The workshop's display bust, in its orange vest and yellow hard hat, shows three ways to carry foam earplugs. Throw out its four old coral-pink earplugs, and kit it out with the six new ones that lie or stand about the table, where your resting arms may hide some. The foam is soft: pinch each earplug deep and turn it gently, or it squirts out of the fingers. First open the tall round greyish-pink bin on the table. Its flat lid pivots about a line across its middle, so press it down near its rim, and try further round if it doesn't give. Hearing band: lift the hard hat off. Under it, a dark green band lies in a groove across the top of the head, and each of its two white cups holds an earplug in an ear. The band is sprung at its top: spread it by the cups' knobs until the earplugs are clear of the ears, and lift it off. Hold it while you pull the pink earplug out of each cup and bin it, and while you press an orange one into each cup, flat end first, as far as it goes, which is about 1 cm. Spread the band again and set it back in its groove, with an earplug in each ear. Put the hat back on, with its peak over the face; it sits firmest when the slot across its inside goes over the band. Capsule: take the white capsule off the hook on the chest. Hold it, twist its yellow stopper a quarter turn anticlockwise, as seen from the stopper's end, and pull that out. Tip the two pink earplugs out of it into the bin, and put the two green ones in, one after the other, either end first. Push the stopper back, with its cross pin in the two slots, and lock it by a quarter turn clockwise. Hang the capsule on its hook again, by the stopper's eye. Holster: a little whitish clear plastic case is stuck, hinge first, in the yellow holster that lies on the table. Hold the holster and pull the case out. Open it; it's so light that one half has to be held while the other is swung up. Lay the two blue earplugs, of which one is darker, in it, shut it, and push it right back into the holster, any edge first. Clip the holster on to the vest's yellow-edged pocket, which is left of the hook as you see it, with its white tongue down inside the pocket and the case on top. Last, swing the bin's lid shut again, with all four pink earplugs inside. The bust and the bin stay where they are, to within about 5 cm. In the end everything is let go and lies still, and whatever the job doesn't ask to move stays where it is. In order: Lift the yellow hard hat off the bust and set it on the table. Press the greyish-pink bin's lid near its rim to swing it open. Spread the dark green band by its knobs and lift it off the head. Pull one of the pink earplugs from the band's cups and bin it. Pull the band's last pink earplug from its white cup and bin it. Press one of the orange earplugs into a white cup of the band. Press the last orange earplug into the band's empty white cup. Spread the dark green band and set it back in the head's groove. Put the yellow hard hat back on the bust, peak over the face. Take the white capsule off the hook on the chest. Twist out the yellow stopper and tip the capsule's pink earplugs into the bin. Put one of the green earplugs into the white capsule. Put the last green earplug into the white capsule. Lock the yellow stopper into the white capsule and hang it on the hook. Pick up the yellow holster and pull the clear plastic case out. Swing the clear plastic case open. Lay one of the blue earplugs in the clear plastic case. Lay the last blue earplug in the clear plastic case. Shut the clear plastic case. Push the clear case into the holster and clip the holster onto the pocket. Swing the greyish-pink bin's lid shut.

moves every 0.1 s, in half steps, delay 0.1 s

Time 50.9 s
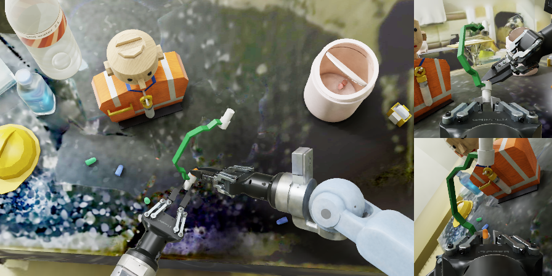C572 R491777322414541530551571549019e625723244 L490783318547520586586514451015e412736179

R494496494
R494496494
R494496494
R494496494
R494496494
R496496494
R496496494
R496496494
R496496496
R509490493
R521482492
R529480494
R538484503 L496502502
R550502506493512485507 L496502502
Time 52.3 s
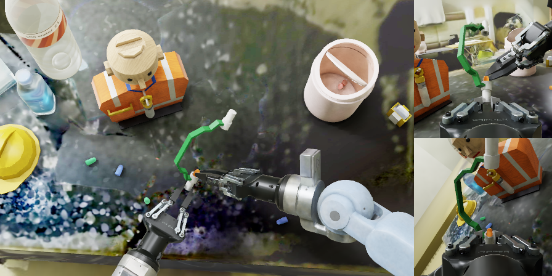C572 R494774320413540529549572549019e628719242 L491782318547520586586513450015e412736179

R562518509488522475507 L496502502
R576522506483528465500 L496502502
R592530507477534456500 L496502502
R598526507477538454500 L496502502
